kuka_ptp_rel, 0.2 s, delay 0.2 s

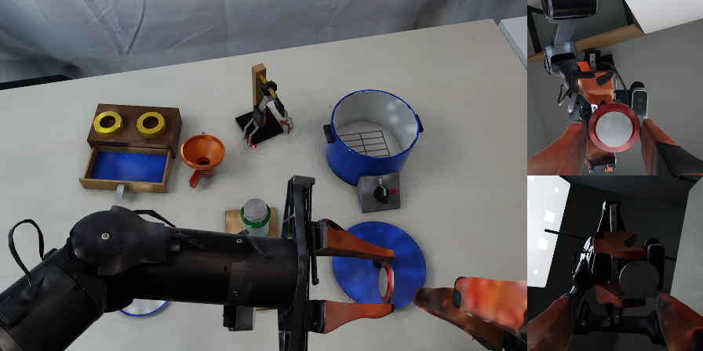R joints 52 7 -22 36 19 46, 70 -138 359, 46 89 7, 21 -3 -98, 54. L joints -40 78 -57 -86 53 -66, 99 -82 349, -21 -95 -24, 93 -26 24, 35. Camera -9 39 743, 50 -11 -86, -21 -98 0

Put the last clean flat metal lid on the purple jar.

R: GRIP(54.2)
L: PTP_REL {A1 0.00, A2 0.05, A3 0.00, A4 0.02, A5 -0.17, A6 -0.05}
L: GRIP(24.0)
